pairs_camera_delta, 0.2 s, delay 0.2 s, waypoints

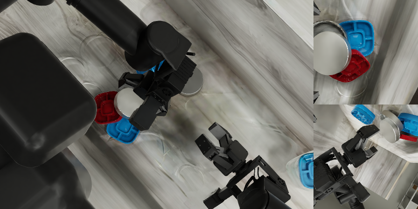R 106 53 1009, -68 -72 13, -37 19 -91, 107. L -55 -13 1140, -47 25 85, -76 -60 -25, 107. Camera 1201, 0 -17 -99

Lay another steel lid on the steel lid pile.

R: position x=+0 y=+0 z=+0 rotation rx=+0.1 ry=+0.0 rz=-0.1 | L: position x=-18 y=+9 z=+34 rotation rx=-2.7 ry=+0.0 rz=-1.5 grip=-1
